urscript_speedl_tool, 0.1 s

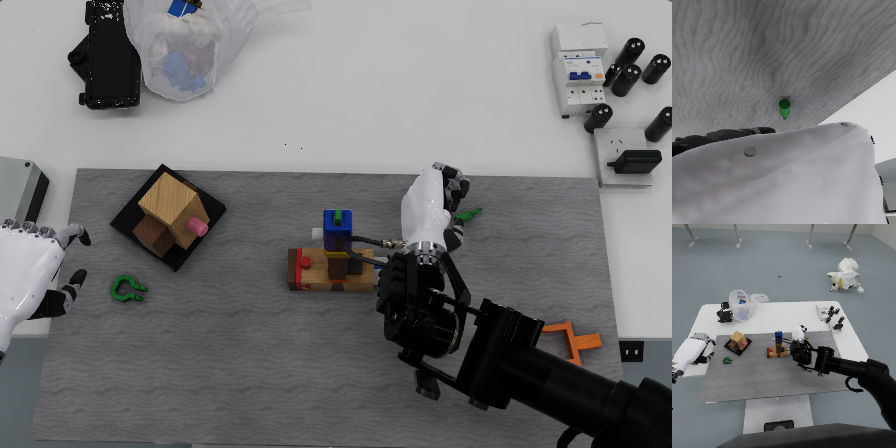R 167 890 360, 43 87 24, -48 -1 88, 19, tips -55 116 184, -63 161 203, -63 120 151, -83 124 141, -103 129 132. L -303 779 257, 50 77 39, 19 -54 82, 30, tips 36 112 188, 39 179 198, 43 127 147, 64 131 139, 85 135 132. Camera 977, 0 93 36, 100 0 0

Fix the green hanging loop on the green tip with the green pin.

speedl(in_tool([-0.004, 0.000, 0.012, 0.00, 0.00, 0.00]), a=5) # right
rq_move(189) # right
set_thumb([0.000, 0.000, 0.000]) # right
set_index([0.000, 0.000, 0.000]) # right
set_middle([0.000, 0.000, 0.000]) # right
set_ring([0.000, 0.000, 0.000]) # right
set_little([0.000, 0.000, 0.000]) # right
speedl(in_tool([0.000, 0.000, 0.000, 0.00, 0.00, 0.00]), a=5) # left
rq_move(160) # left
set_thumb([0.000, 0.000, 0.000]) # left
set_index([0.000, 0.000, 0.000]) # left
set_middle([0.000, 0.000, 0.000]) # left
set_ring([0.000, 0.000, 0.000]) # left
set_little([0.000, 0.000, 0.000]) # left
